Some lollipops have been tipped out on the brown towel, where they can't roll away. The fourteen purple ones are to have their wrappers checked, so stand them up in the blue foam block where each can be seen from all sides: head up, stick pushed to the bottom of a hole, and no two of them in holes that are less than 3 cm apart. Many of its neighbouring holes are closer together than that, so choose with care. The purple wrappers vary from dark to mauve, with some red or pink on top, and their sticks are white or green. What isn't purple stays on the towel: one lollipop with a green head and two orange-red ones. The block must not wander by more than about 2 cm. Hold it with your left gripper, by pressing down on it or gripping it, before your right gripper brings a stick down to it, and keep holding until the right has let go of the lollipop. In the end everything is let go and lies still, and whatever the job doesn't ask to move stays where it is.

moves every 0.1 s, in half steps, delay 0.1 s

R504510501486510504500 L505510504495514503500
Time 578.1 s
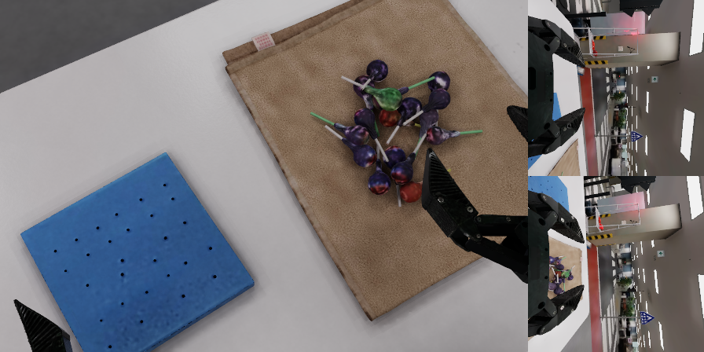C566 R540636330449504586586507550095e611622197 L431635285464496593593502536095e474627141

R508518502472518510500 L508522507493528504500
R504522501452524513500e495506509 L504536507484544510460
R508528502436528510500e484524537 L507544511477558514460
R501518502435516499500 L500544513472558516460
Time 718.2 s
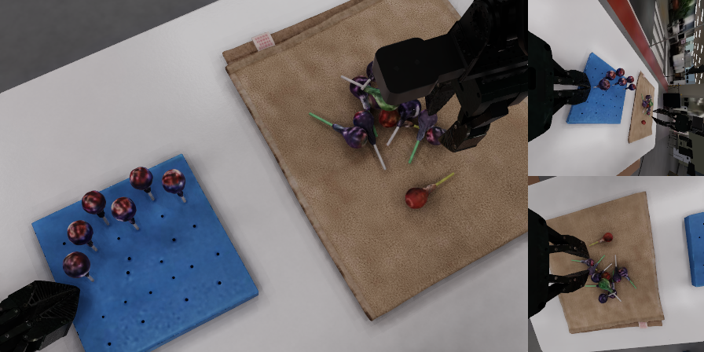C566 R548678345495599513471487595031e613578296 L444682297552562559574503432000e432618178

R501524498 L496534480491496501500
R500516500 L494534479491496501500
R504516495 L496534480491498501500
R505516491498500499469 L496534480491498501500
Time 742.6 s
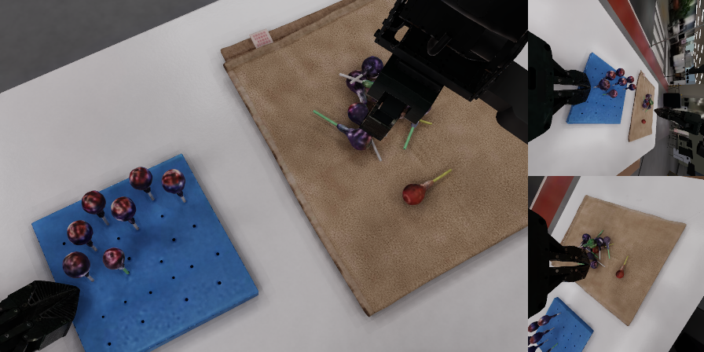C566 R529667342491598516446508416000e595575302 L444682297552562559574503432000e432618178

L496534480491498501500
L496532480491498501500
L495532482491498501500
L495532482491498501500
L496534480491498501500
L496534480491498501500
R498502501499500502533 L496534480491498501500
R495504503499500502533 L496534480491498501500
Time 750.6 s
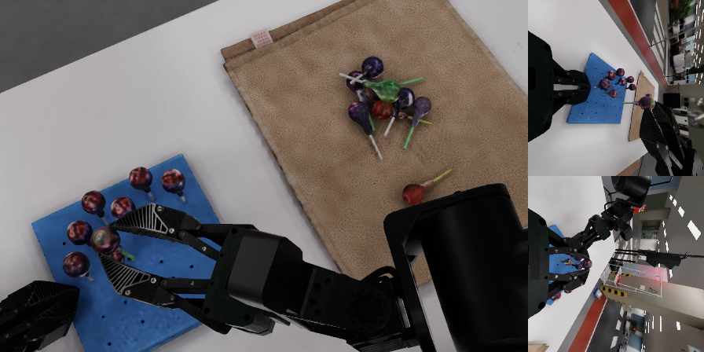C566 R454650296413535535535495593025e597608286 L444682297552562559574503432000e432618178

R452568479 L496534480491498501500
R485574495 L496534480491498501500
R494554494 L496534480491498501500
R499526504 L496534480491498501500
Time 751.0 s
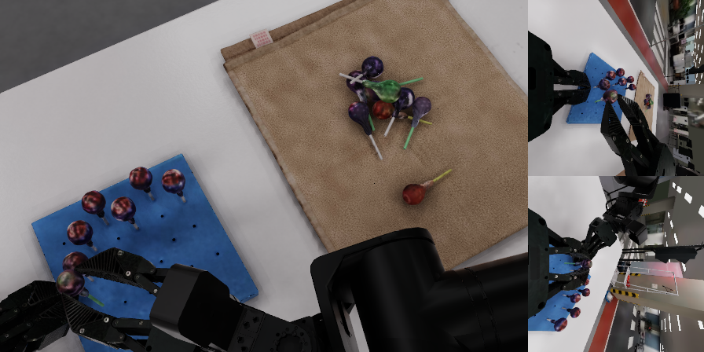C566 R448661293413535535536497593025e587614282 L444682297552562559574503432000e432618178

R500510500e501510490 L496534480491498501500
Re502508492 L496534480491498501500
L496534480491498501500
L496534480491498501500
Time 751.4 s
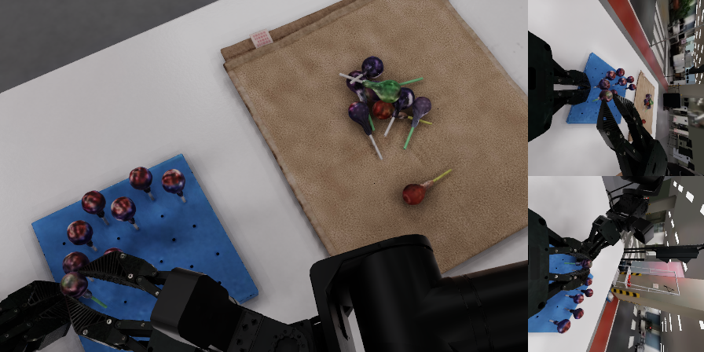C566 R448663293414536535536497593025e587616280 L444682297552562559574503432000e432618178

L496534480491498501500
L496534480491498501500
L496534480491498501500
R500504494 L496534480491498501500
R500508487 L496532480491498501500
R500512485 L495532482491498501500
R501512490 L495532482491498501500
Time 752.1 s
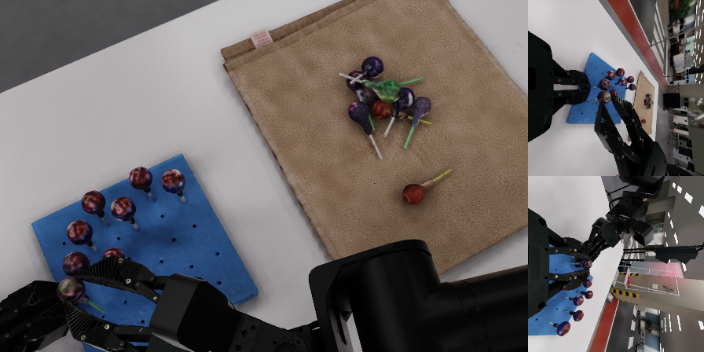C566 R448663291413535534536497593025e587616280 L444682297552562559574502432000e432618178

R503510497 L496534480493498504500
R501510502 L496534480493498504500
R501510502 L496534480491498501500
R502510501 L496534480491498501500
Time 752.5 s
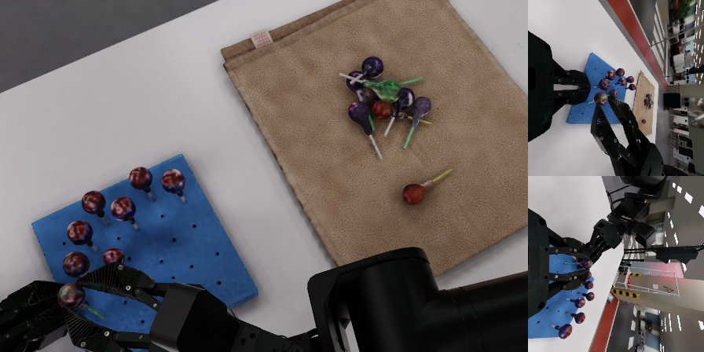C566 R448665291413536535536497593025e586617279 L444682297552562559574503432000e432618178

R500508500 L495532482491498501500
R499508502 L495532482491498501500
R499508502 L495532482491498501500
R499508502 L496532480491498501500
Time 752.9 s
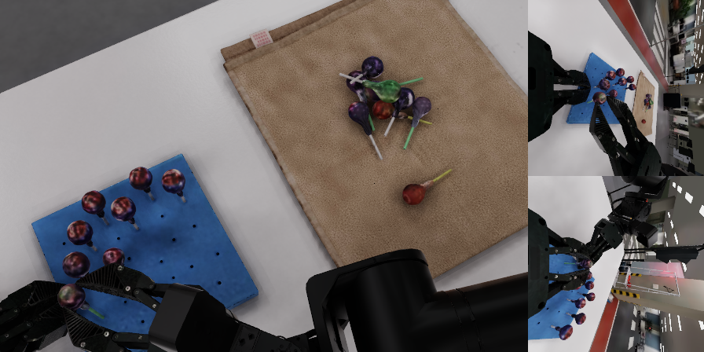C566 R447665291413536535536497593025e586617279 L444682297552562559574503432000e432618178

R498506501 L496534480491498501500
R498506501 L496534480491498501500
R498504501 L496534480491498501500
R499504502 L496534480491498501500
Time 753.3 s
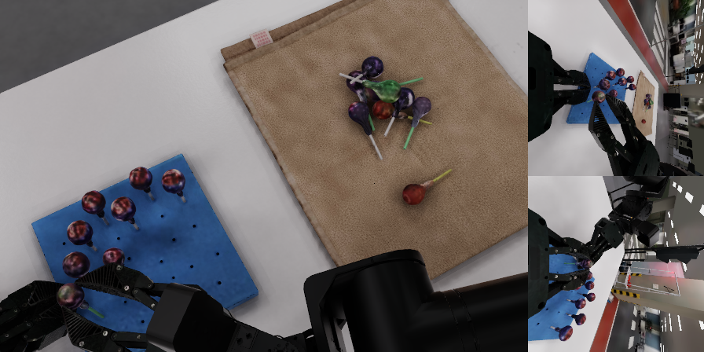C566 R447666291413536535536497593025e586617279 L444682297552562559574503432000e432618178

L496534480491498501500
L496534480491498501500
L496534480491498501500
L496534480491498501500
L496534480491498501500
L496534480491498501500
R507504498 L496534480491498501500
R512506495 L496534480491498501500
R509504497 L496534480491498501500
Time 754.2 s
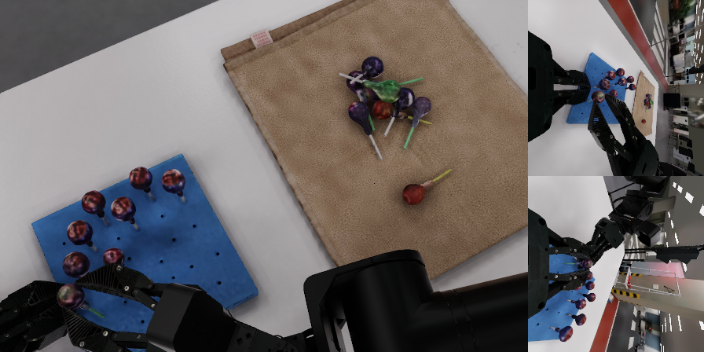C566 R447666291413535535536497593025e586617279 L444682297552562559574503432000e432618178

R512506495 L496534480491498501500
R516506495 L496534480491498501500
R519508493 L496534480491498501500
R517512493 L496534480491498501500
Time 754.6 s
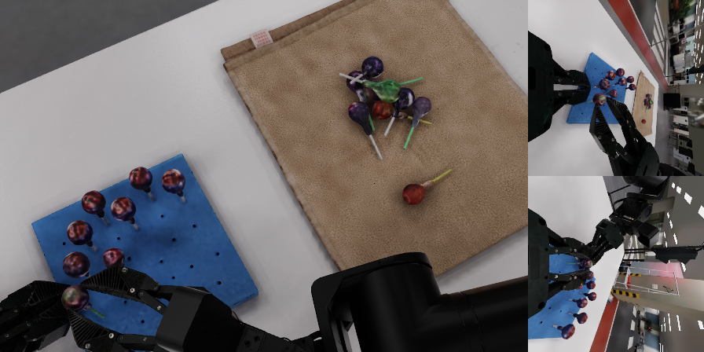C566 R449666290413535535536497593025e587617278 L444682297552562559574503432000e432618178

R517516493 L496534480491498501500
R514520494 L496534480491498501500
R510524495 L495532482491498501500
R507522496 L495532482491498501500
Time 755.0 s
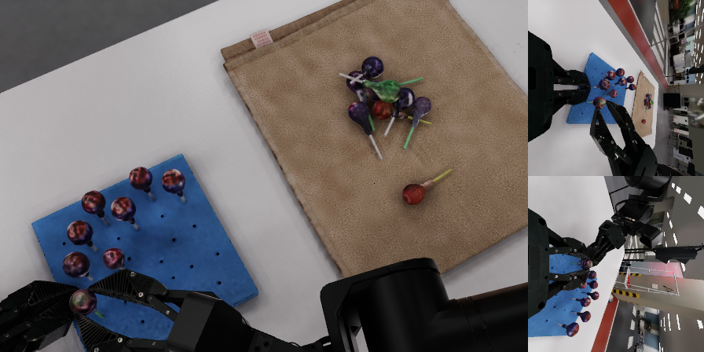C566 R450668289413535535536497593025e588618278 L444682297552562559574503432000e432618178

R505518497 L496532480491498501500
R502512499 L496534480493496502500
R499508502 L496534480493496502500
R495504503 L496534480491498501500
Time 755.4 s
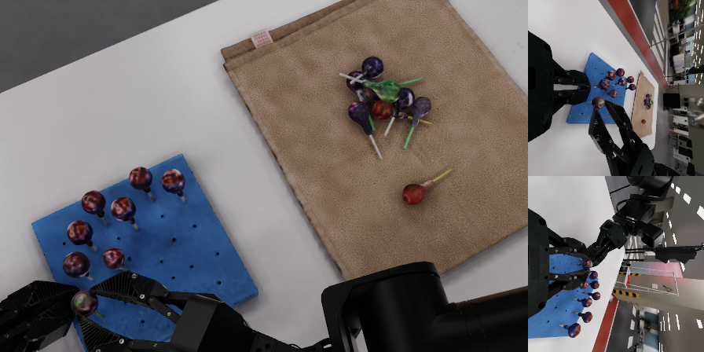C566 R450668290413535535536497593025e588618278 L444682297552562559574503433000e432618178

R495502503 L495532482491498503500
L495532482491498503500
L495532482491498501500
L495532482491498501500
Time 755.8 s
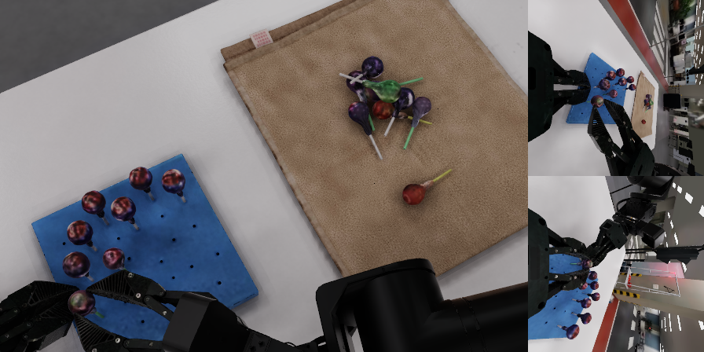C566 R449668290413535535536497593025e587618278 L444682297552562559574503433000e432618178

L495532482491498501500
L496532480493498502500
L496534480493498502500
L496534480491498501500
L496534480491498501500
L496534480491498501500
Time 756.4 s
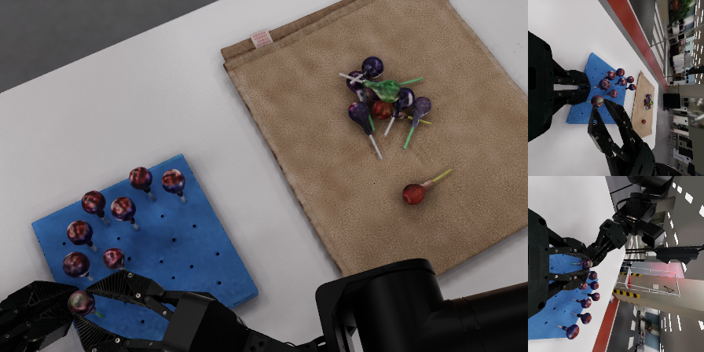C566 R449668290413535535536497593025e587618278 L444682297552562559574503433000e432618178

R501502502500502500514 L496534480491498501500
R501502502500502500507 L496534480491498501500
R501502502500500500505 L496534480491498501500
L496534480491498501500
L496534480491498501500
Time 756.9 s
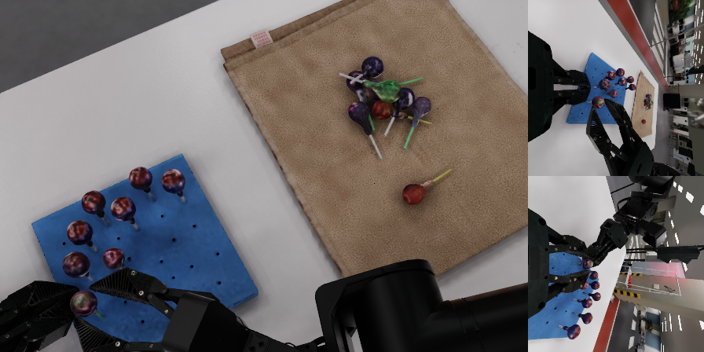C566 R449669290413536535536497593031e588618278 L444682297552562559574503433000e432618178

R499496502 L496534480491498501500
R512486495 L495532482491498501500
R524478491 L495532482491498501500
R546476501497508495500 L496534480491498501500
R562478515495518490500 L496534480491498501500
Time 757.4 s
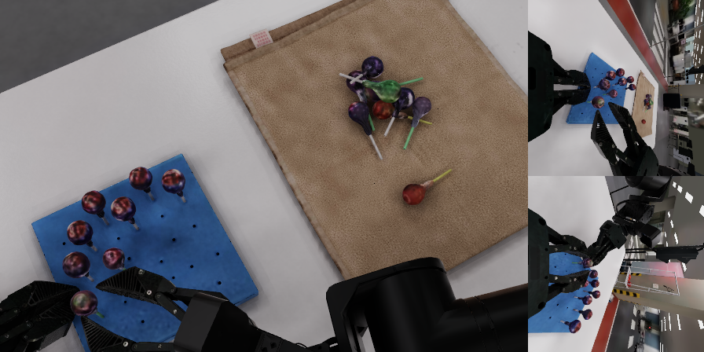C566 R455667290415538537539497592031e591616279 L444682297552562559574503433000e432618178

R586476547490538478500 L496534480491498501500
R604482572483556466500 L496534480491498501500
R602476584481560465500e497504497 L496534480491498501500
R598478591481558467500e481510494 L496534480491498501500
